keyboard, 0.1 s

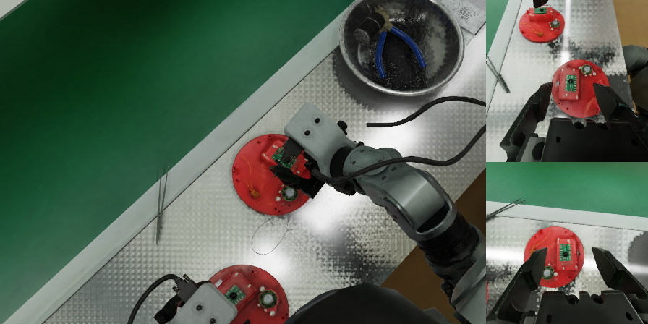R 70 679 247, -55 71 45, 63 0 77, 69. L -24 680 32, 51 70 50, 71 -2 -70, 64. Camera 729, 0 95 32, 100 0 0

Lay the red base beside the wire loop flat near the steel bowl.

R> f1 x1 L> a1 r2 x1
